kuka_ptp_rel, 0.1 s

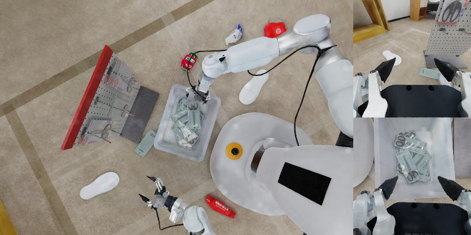R joints -17 35 -40 88 11 -14 -54, 414 -184 184, 2 46 -89, 100 2 3, 95. L joints 57 -20 15 -112 -65 -10 -37, 504 323 309, 90 0 -43, 0 -100 0, 95. Camera 465 -18 1184, 1 -4 -100, -93 -37 0

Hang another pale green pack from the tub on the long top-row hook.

R: PTP_REL {A1 0.70, A2 1.62, A3 -1.10, A4 -1.07, A5 -2.12, A6 0.92, A7 -1.21}
R: GRIP(95.4)
L: GRIP(95.1)
